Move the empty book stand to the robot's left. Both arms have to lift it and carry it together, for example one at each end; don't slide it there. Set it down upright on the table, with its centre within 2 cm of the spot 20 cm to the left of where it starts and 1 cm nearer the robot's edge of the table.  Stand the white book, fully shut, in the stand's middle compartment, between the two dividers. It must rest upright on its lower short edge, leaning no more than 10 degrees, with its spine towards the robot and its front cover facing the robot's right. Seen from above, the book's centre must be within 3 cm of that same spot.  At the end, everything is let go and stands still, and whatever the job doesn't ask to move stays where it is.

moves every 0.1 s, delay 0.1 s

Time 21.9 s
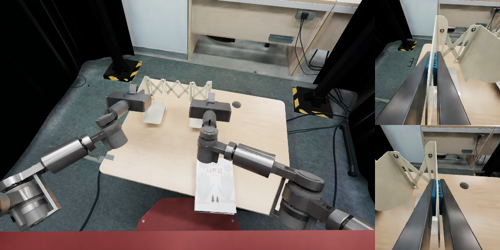C557 R526646380514550585599500484003e567603276 L451646392514551585599501483003e399610277 E500556

R495506494500503500499 L497507503500504500498
R497508495 L497508502
R497508496500502500499 L499508501500502501498
R499509498e496495503 L499509501
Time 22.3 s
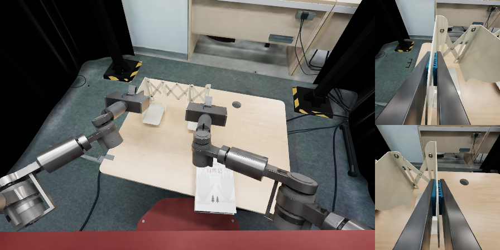C557 R525649378517550585598500480002e563602275 L450650393517551585598501480003e397609277 E500556

R499510499e499495505 L500510500
R501508501 L500509500
R501506500 L500507500
R501504500 L500504500
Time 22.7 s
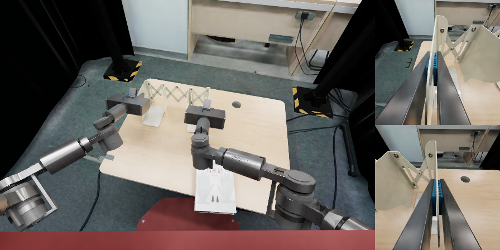C557 R524653377517551584598500480002e562601275 L450653393517551585598501479003e398610277 E500556

R500503500 L500503500
R500501500500500500540 L500502500500500500540
R501500500500500500540e503498504 L500501499500500500540
R501501500499499498524 L500501499500501502523
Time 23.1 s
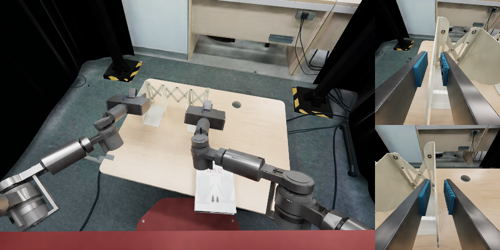C557 R524653378517550585598502479041e561601275 L449653394517550585598498481042e399610276 E500556

hold
L500501500500502502500
hold
hold
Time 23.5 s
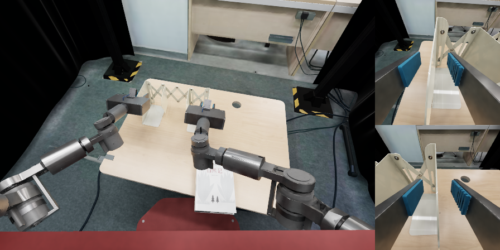C557 R524653378518550585598501479045e562600276 L450653394518550585598499480043e398610276 E500556

hold
R499496495499500500500 L499497495500500501507
R498492491497500501500 L498493490500500501507
R498491490496500501500 L498491489
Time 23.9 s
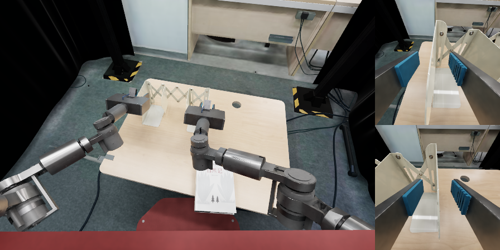C557 R524651376517552584598500480045e563600276 L450651392517550585598500480050e397610276 E500556

R499493492497500501500 L498494491
R499493492497500501500 L497494491500500500506
R499492490496500501500e508494510 L497493490500500500506
R498492490496500501500e507492511 L497493489
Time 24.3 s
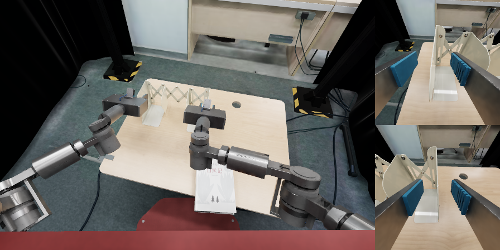C557 R523648372516557581598501480045e566600278 L449647388517550585598500480055e394611274 E500556

R499493493497500500500 L498494491
R498493492497500500500 L498494491500500500506
R498492490496500501500 L498493490500500500506e496504491
R498491489496500501500 L497493489e496505491
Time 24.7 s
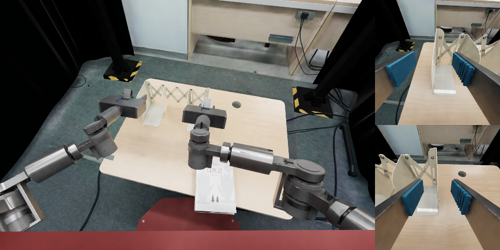C557 R522645368516561578598500480045e568598281 L448644384517550585598501480061e391611272 E500556

R499493492497500501500 L498494491
R498493492497500501500e502493507 L498494491500500500507
R498492490496500500500e501492507 L498493489500501500507
R498491490496500500500 L497493489
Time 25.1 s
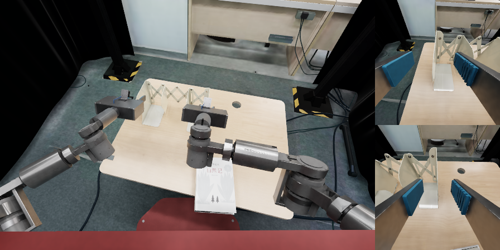C557 R522642364516565574598500479045e569597283 L447641380517549585598500480067e389612269 E500556

R498493491497500501500 L497494491
R498492491497500501500 L498494491500500500506
R498491490496500501500 L498493489500500500506e499504492
R497491490496500501500 L498493489e499505492
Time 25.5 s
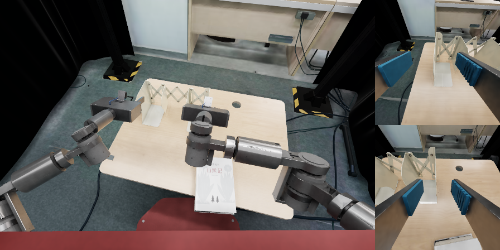C557 R521638360515569571598500479045e569596284 L446638375518550585598500479073e387613267 E500556

R498493492 L498494491
R499497496 L499498495
hold
hold
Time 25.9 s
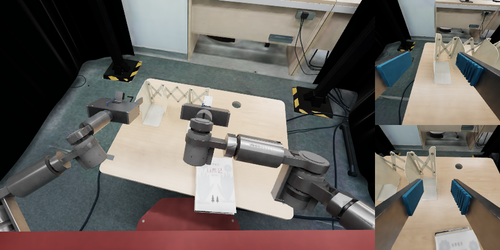C557 R521636358515570570598500479045e569595284 L446636373518549585598500480073e386614265 E500556

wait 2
R502506497497502502500e502501500
R510521488492508509500e510508497
R519539476485515517500e521517493
R528552463479522523500e530525488
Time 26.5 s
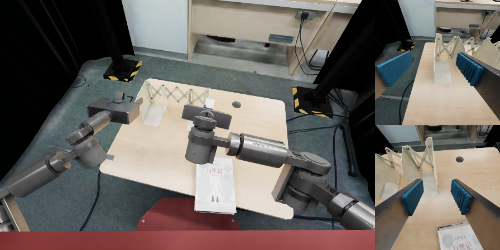C557 R524644353512580559594511467045e573599282 L445636373518549585598500480073e386614265 E500556

R532555454476529527500e537529482
R535552447475535529500e542530477
R536543444475538528500e546529471
R537533446475539525500e545526467
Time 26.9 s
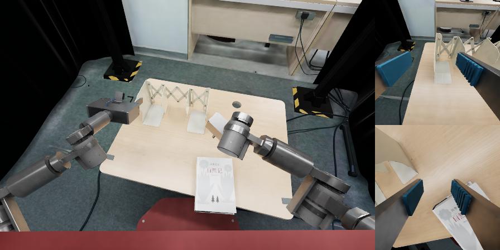C557 R538666331494597524556524421045e589610273 L445636373518549585598500480073e386614265 E500556

R536522451477538522500e542521465
R534512459481534518500e538516465
R530505467485529513500e532511469
R524502476489522509500e525506476
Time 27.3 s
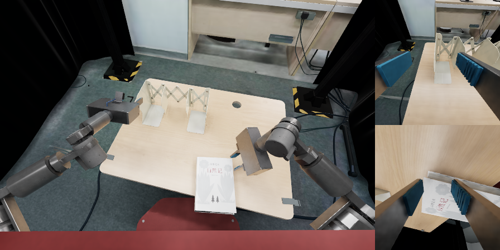C557 R552672314473596504504506400045e604617261 L445636373518549585598500480073e386614265 E500556

R515500487494512505500e515503485
R506500495498504502500e505501494
hold
hold
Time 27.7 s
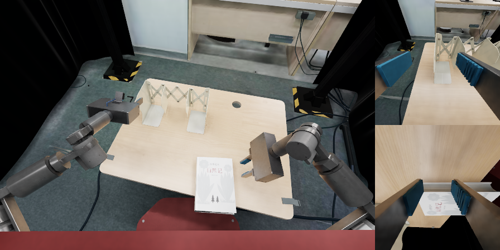C557 R557672310470595502493500400045e610618256 L445636373518549585598500480073e386614265 E500556

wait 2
L502501500e501500500
L506505497499501498500e500501498
L512512492498503495500e498503494
L518518488497505492500e497504490
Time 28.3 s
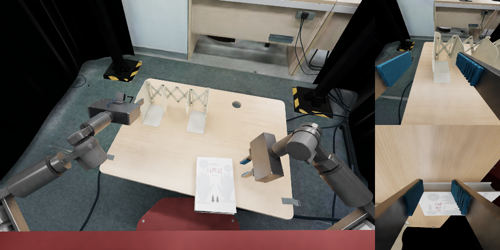C557 R556672310470595502493500400045e610618256 L448639372521550584597497478073e386614264 E500556

L523522483496506490500e496505487
L527525477495507488500e495505485
L530528471494508486500e494506482
L531529466493508484500e494506480
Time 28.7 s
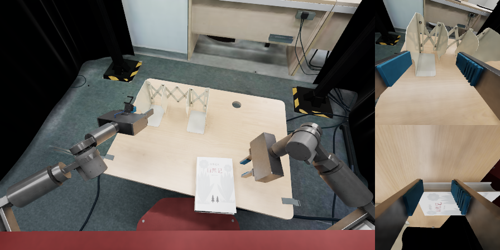C557 R556672310470595502493500400045e610618256 L460649362539550577592478468073e384616258 E500556

L532528460492508483500e493505479
L533526455491508481500e493505478
L532523450489508480500e493504477
L529519446488508479500e493503476
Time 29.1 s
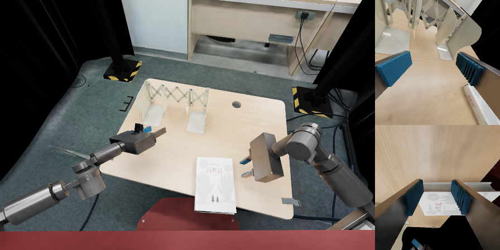C557 R556672310470595502493500400045e610618256 L474660344561545565577449463073e381618249 E500556

L526514444488507478500e493502475
L522510443487506478500e493502475
L518505443487506478500e493500476
L514499445486505478500e493499477
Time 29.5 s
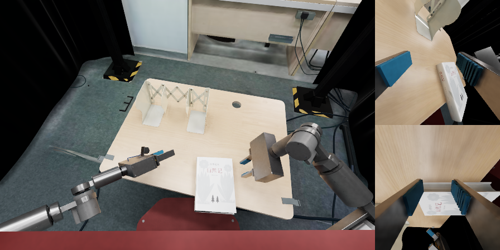C557 R556672310470595502493500400045e610618256 L484664320580532550551420469073e378619238 E500556

L510495447486504479500e494499477
L506493450488503481500e494498478
L502491455488503482500e494497481
L500489461488502483500e495497483
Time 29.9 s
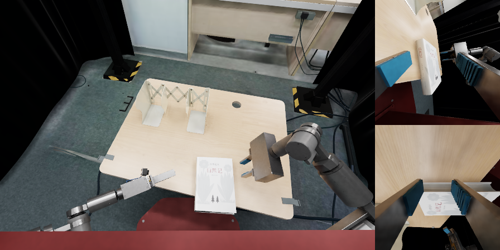C557 R556672310470595502493500400045e610618256 L487661298590515541523404485073e376618230 E500556

L498488466490502485500e495497485
L496489472491501487500e496497487
L496491478494501490500e497497489
L497493485495501493500e498498492
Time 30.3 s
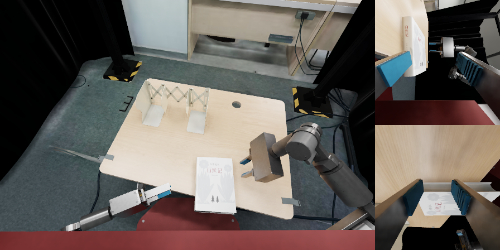C557 R556672310470595502493500400045e610618256 L486656286593502538504400497073e374617224 E500556

L498496492497500496500e498499496
L499499497e499499498
hold
hold
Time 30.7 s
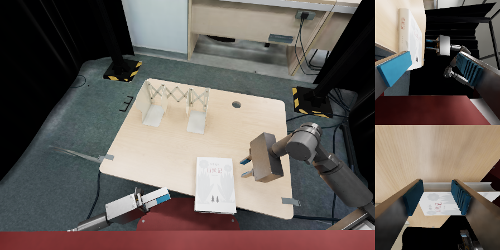C557 R556672310470595502493500400045e609619256 L486655284593500538500400499073e374617223 E500556

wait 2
R498505500500500501508 L501503499
R496511499500500501508 L501506498
R497509499 L501504499
R497508499500500501509 L502505500
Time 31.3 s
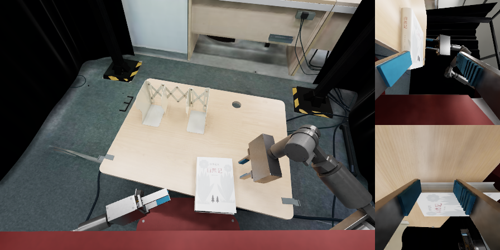C557 R555674310468595502493500400052e609619255 L485657284593500538500400500073e375617223 E500556

R496511499500500501509 L502507499
R498508499 L501504500
R498509499500500501509 L501504499
R496512499500500501509 L502506499
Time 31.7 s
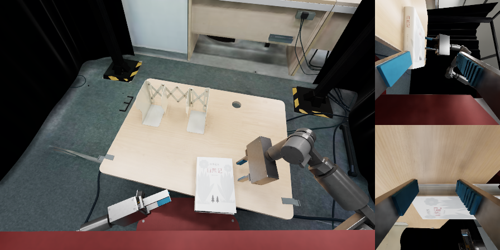C557 R554678310467594503493500400067e609620253 L486659283593501538501400500073e376618223 E500556

R497508499 L502504499
R495505500500500501505 L502504499
R492506500500500501505 L502507499
R489504501 L502508499e509504496
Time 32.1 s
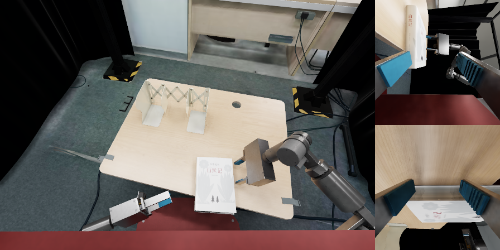C557 R552681310466594502493500400074e607620253 L487662283593501538501400500073e378619223 E500556

R487501503500498500500 L502507499e509504496
R492500502 L501504500
R492500505500496500500 L502504499
R489500506500493500500 L502506499
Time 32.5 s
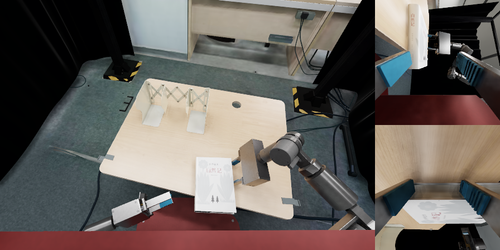C557 R548682310466594501497500400074e605620255 L487664282593501538501400500073e380620222 E500556

R491499505500495500500 L501504499
R492499505500495500500 L501504499
R489499506500493500500 L502506499
R491499504500495501500 L502504500
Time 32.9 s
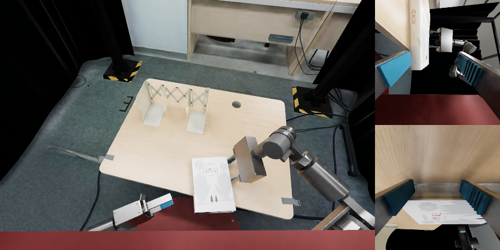C557 R544682312467594497507500400074e602618260 L488667282593501538501400500073e382621223 E500556

R491499504500495501500 L502504500
R489500505500493500500 L502507499
R491500504500495500500 L501504499
R491499504500495500500 L501504500
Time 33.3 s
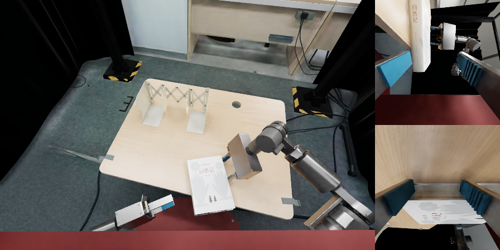C557 R540682314467594495515500401074e599616264 L488669281593501538501400500073e384622223 E500556

R488499505500492500500 L502507499
R491499503500495501500 L502504500
R491499502500495501500 L501504500
R488500504500493500500 L501506499
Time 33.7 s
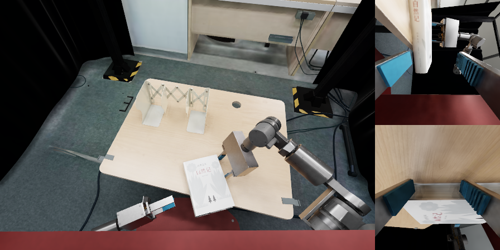C557 R537682315467594491524500403074e596614268 L489671281593501538501400500073e386623224 E500556

R490499503500495500500 L502504500
R490499502500495500500 L502504500
R488500503500493500500 L501506499
R490499502500495500500 L501504499
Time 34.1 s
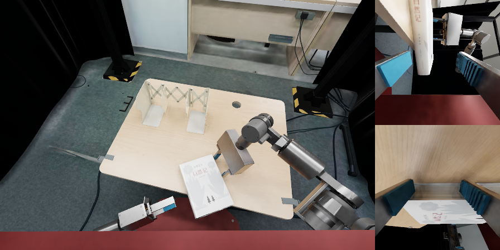C557 R532682317468594488534500406074e592612272 L490674281593501537501400500073e388623225 E500556

R491499502500495500500 L502504500
R490500502500494500500 L502505500
R490499501500495501500 L501504500
R491499501500495500500 L501504499
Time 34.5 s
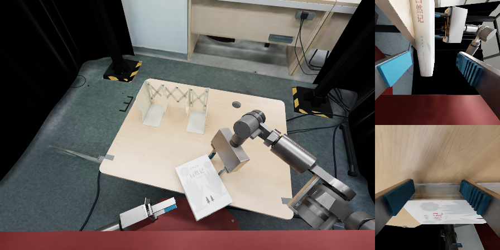C557 R529682317469594486542500409074e587609275 L490675281593501537501400500073e390624226 E500556

R491500501500495500500 L501505500
R491500501500496500500 L501504500
R492499500499497500500 L501503500
R493499500500496501500e497493508 L501503500
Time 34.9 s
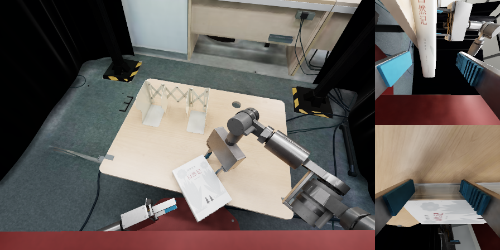C557 R526682318471594483548499412074e584607278 L490677280593501537501400500073e391625227 E500556

R493499500500496501500e499493507 L501503500
R495500500 L501503500
R494500500500498500500 L500502500
R495500500500497500500 L500502500
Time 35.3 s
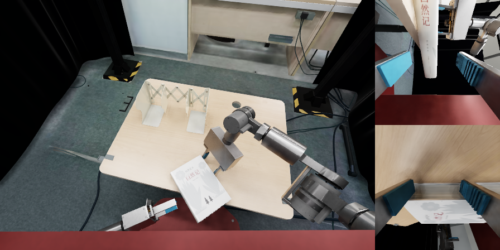C557 R524682318471594482552500414074e583605280 L491679280593501537501400500073e393625227 E500556

R495499500
R497499500500499500500 L501501501
R497500500500498500500 L501502501
R496500500e499493506
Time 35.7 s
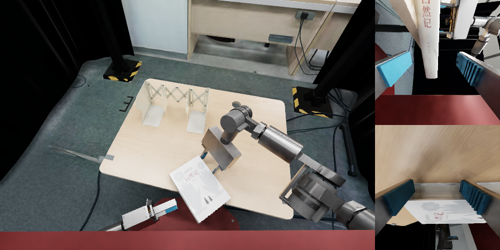C557 R522682318472594481555500416074e581604281 L491679280593501538501400500073e393625228 E500556

R495499500500498500500e500493506 L500501500
R497500500 L500502500
R496500500500498500500 L500502500
R496500499 L500501500
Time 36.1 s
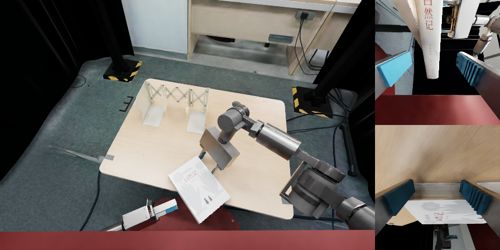C557 R521682318473594481557500418074e580602282 L491680280593501537501400500073e394626228 E500556

R496499500500498500500 L501501500
R497500500 L501502500
R496500499499499500500 L500502500
R497500500
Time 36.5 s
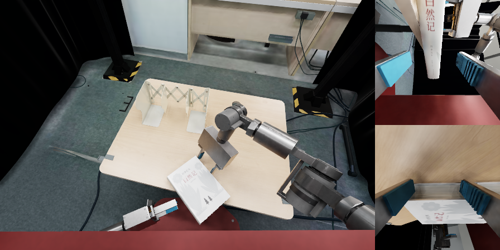C557 R520682318473594480559500419074e578601283 L491681280593501537501400500073e395626229 E500556

R498499500e502496504
Re505498503
hold
hold
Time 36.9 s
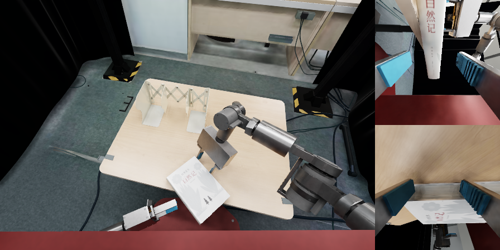C557 R519682318473594479559499419074e578599284 L491681280593501538501400500073e395626229 E500556

hold
hold
hold
R499500500500499500500 L506500501
R499500499 L512500503
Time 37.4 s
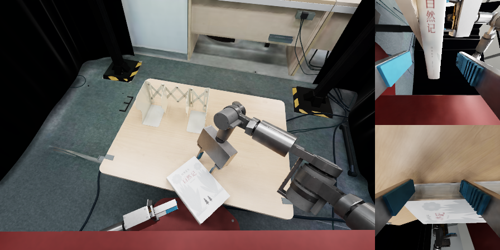C557 R519682318473594479560499420074e578599284 L492681280593500538500400500073e396626229 E500556

R498499499 L514500504
L509500503
R499500499 L509499503
L512500503
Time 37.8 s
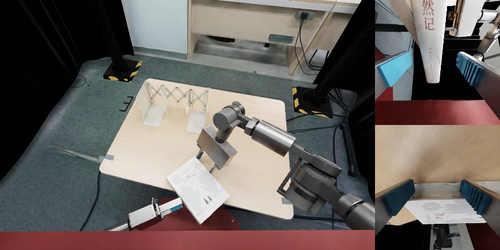C557 R519682318474594479560499420074e577599284 L496681282593500538500400500073e399627230 E500556

R499500499 L514500503
L509500502
R499500499500499500500e504497503 L509499503
Re504497503 L512500504
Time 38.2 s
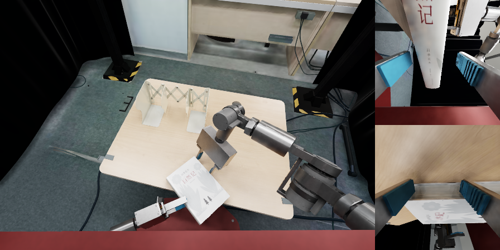C557 R518682318474594479560499420074e577599284 L501681283593500538500400500073e403627231 E500556

R499500499 L514500504
L509500502
R499500499 L506499502
R498500499500499500500 L505500502
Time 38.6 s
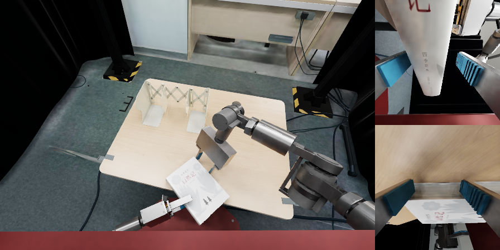C557 R518682318474594479560499420074e578598285 L505681284593500538500400500073e406627233 E500556

R498500499 L504500501
R497500498 L503500501
R503500500 L501500500500501500485
R508500502 L500500500500501500485
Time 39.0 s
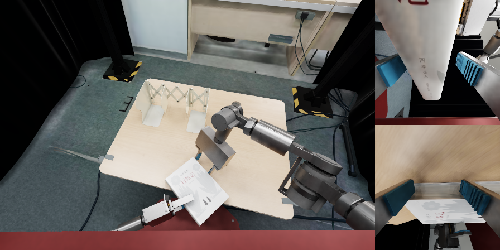C557 R518682317474594479561499421074e578598285 L507681285593500537500400500065e407627233 E500556

R508500502 L500500500500500500495e503500495
R505500502 L500500500500500500460e503500494
Re504498503 L501500499500500500460
L500500500500500500461
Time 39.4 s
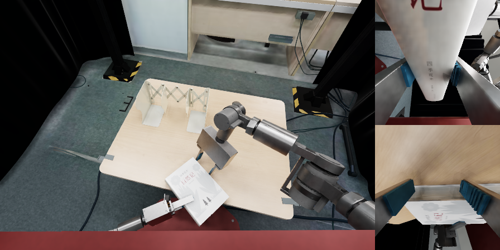C557 R519682317473594478561499421074e579598285 L506681285593501537501400500039e408627233 E500556

L500500500500500500461
L500500500500500500461
R504497499 L500494500
R509493499 L500488500
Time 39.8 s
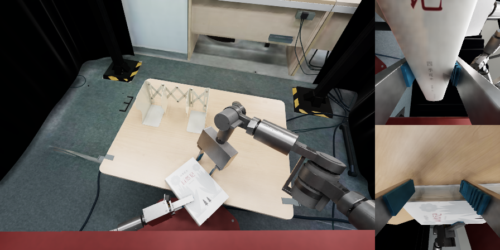C557 R520681317473594478561499421074e581598285 L506681285593501537501400501039e406627232 E500556

R512493499 L499486500
R512493499 L500486500
R511493498 L500486500
R511492498 L500486499
